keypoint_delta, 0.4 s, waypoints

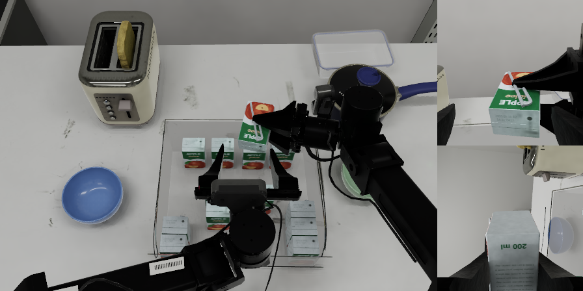R 65 648 418, -97 8 24, 9 99 7, 35. L 41 626 344, 2 1 100, 100 1 -2, 82. Camera 898, -1 87 50, 100 1 0

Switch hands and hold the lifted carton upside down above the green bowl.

R490498512498501477488478450 L500500500505501500496500500
